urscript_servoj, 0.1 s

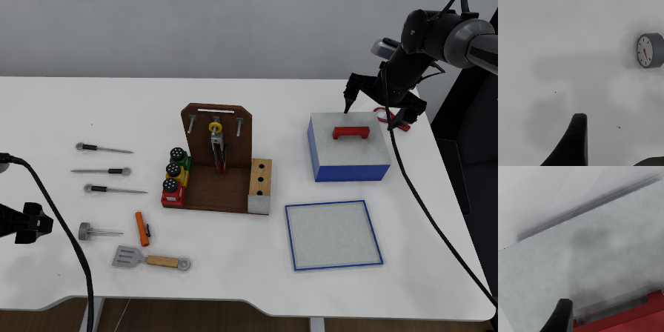R joints 5 128 -100 5 54 25, 485 -247 124, 17 8 -98, -37 -92 -14, 87. L joints 17 68 -24 -10 30 26, 216 348 158, 34 -1 -94, -1 -100 1, 80. Camera 9 -10 634, 56 1 -83, 2 -100 0
servoj([0.0944, 2.2414, -1.7479, 0.0910, 0.9494, 0.4374]) # right
rq_move(34) # right
servoj([0.2938, 1.1865, -0.4273, -0.1810, 0.5307, 0.4529]) # left
rq_move(51) # left

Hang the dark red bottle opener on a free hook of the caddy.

servoj([0.0146, 2.2964, -1.8162, 0.1875, 0.9824, 0.6413]) # right
rq_move(31) # right
